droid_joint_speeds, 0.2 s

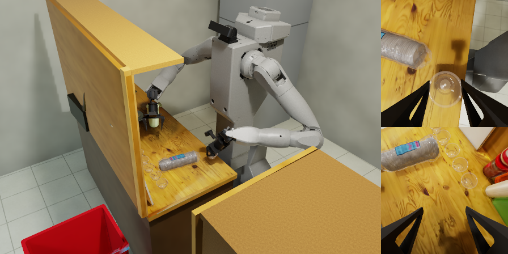R joints -12 -59 33 117 -25 -51 35, 476 -195 129, 26 47 -85, 87 -49 0, 89. L joints -23 45 -18 -132 -17 40 59, 273 123 67, 10 -52 -85, -98 -17 -1, 61. Camera 1227 1330 1292, -46 -69 -56, -83 56 0

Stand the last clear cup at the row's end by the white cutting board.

[0.00, 0.00, 0.00, 0.00, 0.00, 0.00, 0.00, 0.00, 0.08, 0.01, 0.04, 0.06, 0.04, -0.02, 0.06, 0.36]
